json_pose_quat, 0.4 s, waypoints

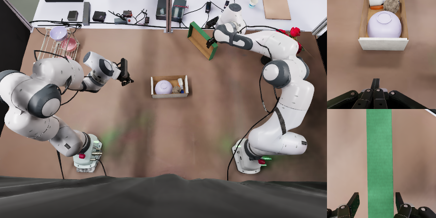R 730 -309 140, 9 11 -99, 61 -79 -4, 64. L 423 253 131, 4 -53 -85, -100 -8 0, 0. Camera -147 4 1219, 32 2 -95, 3 -100 -1
{"right": {"position": [0.730, -0.309, 0.140], "rotation": [0.039, -0.944, -0.323, -0.061], "gripper": 0.064}, "left": {"position": [0.423, 0.253, 0.131], "rotation": [0.187, 0.707, -0.651, 0.203], "gripper": 0.000}}

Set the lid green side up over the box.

{"right": {"position": [0.739, -0.312, 0.134], "rotation": [0.024, -0.945, -0.319, -0.065], "gripper": 0.000}, "left": {"position": [0.424, 0.253, 0.130], "rotation": [0.186, 0.709, -0.650, 0.203]}}
